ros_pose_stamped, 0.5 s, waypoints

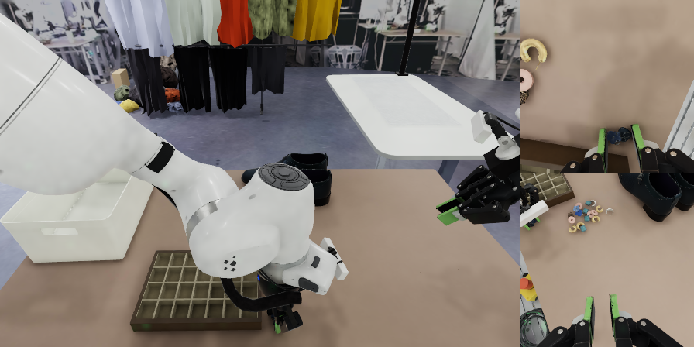R 310 -339 207, 22 53 -82, 92 -38 0, 22. L 221 -27 12, 0 0 -100, -93 -37 0, 34. Camera -95 4 577, 82 0 -57, 0 -100 0
right_pose: {position: {x: 0.3096, y: -0.3392, z: 0.2072}, orientation: {x: -0.793, y: -0.529, z: -0.252, w: 0.167}}
right_gripper: {position: 0.0224}
left_pose: {position: {x: 0.2211, y: -0.0268, z: 0.0121}, orientation: {x: 0.828, y: -0.561, z: 0.000, w: 0.001}}
left_gripper: {position: 0.0337}

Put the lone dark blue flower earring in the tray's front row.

right_pose: {position: {x: 0.3096, y: -0.3393, z: 0.2069}, orientation: {x: -0.794, y: -0.528, z: -0.252, w: 0.167}}
right_gripper: {position: 0.0217}
left_pose: {position: {x: 0.2195, y: -0.0271, z: 0.0655}, orientation: {x: 0.828, y: -0.561, z: -0.004, w: 0.003}}
left_gripper: {position: 0.0002}
